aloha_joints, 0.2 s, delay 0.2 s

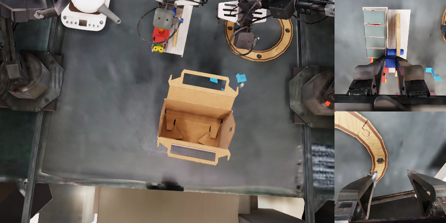R joints -35 5 32 -3 37 -125, 228 -161 62, 18 18 -97, -4 98 18, 55. L joints 24 25 -20 0 83 121, 197 22 157, 1 -2 -100, -14 -99 2, 17. Camera -259 20 928, 20 0 -98, 6 -100 1
[0.419, 0.437, -0.352, 0.007, 1.454, 2.109, 0.25, -0.613, 0.088, 0.562, -0.051, 0.645, -2.175, 0.80]

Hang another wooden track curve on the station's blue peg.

[0.419, 0.437, -0.352, 0.007, 1.454, 2.109, 0.00, -0.680, 0.197, 0.403, 0.006, 0.900, -2.273, 0.81]
